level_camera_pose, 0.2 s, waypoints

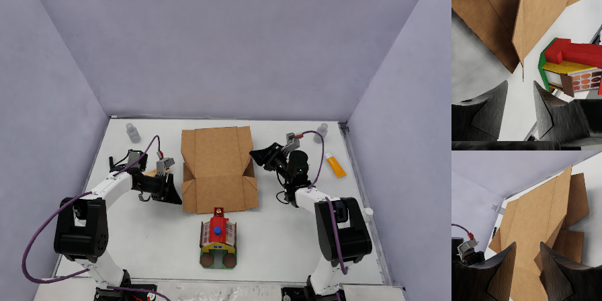R 104 821 548, -55 13 82, 59 76 27, 32. L -189 907 399, 77 62 10, 61 -69 -38, 36. Camera 980, -1 83 56, 100 1 0
R526705387445513582559576527032 L453727350577562510561431462036

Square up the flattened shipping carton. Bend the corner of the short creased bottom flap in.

R531706393441513580547586520032 L453727350577563510561431462036
